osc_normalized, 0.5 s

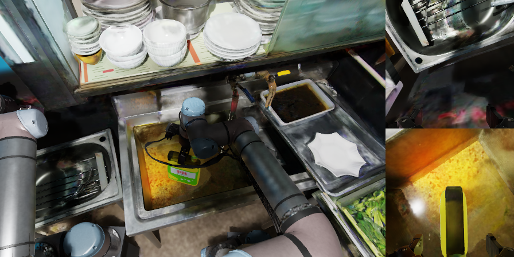R 343 -25 221, -8 8 -99, 96 -26 -9, 88. L 377 533 431, 49 1 -87, -1 100 0, 87. Camera -88 -48 1087, 55 0 -83, 4 -100 3

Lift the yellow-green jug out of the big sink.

[-0.004, -0.001, -0.020, -0.005, -0.001, -0.003, -1.00, 0.000, 0.000, 0.000, 0.000, 0.000, 0.000, -0.99]
